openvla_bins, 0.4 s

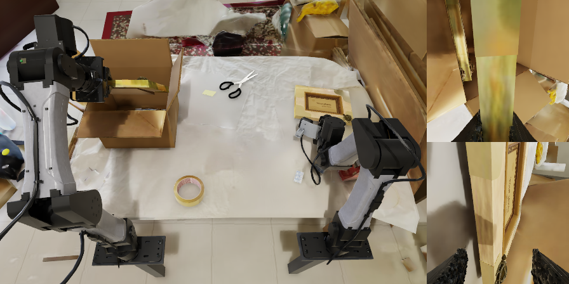R 426 -74 988, 32 -53 79, 7 -82 -57, 52. L -273 -151 676, 11 -11 99, 2 -99 -11, 17. Camera 844, -1 -55 -84

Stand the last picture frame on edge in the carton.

128 128 129 128 129 128 141 130 129 130 126 129 128 0
